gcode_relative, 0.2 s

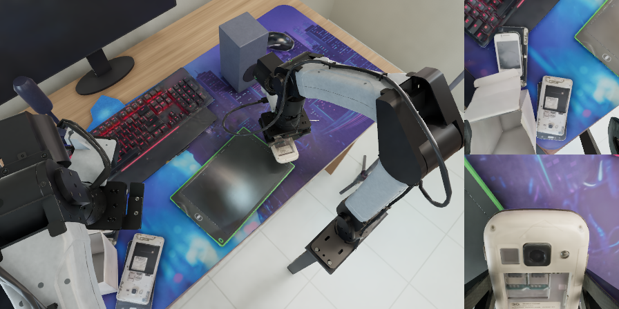R 264 -260 64, -2 1 -100, -43 -90 0, 62. L 308 145 268, 30 -12 -95, -66 -75 -11, 98. Camera 53 90 766, 33 -29 -90, -66 -75 0

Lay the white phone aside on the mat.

T1 G91 G1 X-2.3 Y-29.1 Z0.2 A0.0 B0.3 C-0.4 S59.1
T2 G91 G1 X4.0 Y-12.4 Z-6.6 A1.0 B0.3 C-4.6 S98.2
